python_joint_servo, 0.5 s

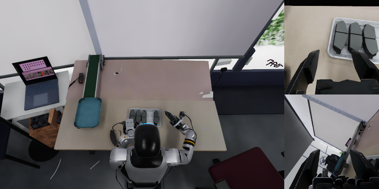R joints -13 -34 -20 15 90 56 45, 309 -136 164, 62 69 37, 50 2 -86, 55. L joints -7 10 -19 -44 -55 61 68, 263 106 65, 79 11 -60, 13 -99 -2, 59. Camera -193 7 1189, 53 1 -85, 2 -100 -1
right.servo_j([-0.226, -0.598, -0.346, 0.260, 1.568, 0.970, 0.777])
right.gripper.move(0.055)
left.servo_j([-0.129, 0.178, -0.323, -0.763, -0.952, 1.071, 1.193])
left.gripper.move(0.059)

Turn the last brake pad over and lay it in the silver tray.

right.gripper.move(0.056)
left.servo_j([0.296, 0.424, -0.195, -0.955, -0.794, 0.763, 0.918])
left.gripper.move(0.060)
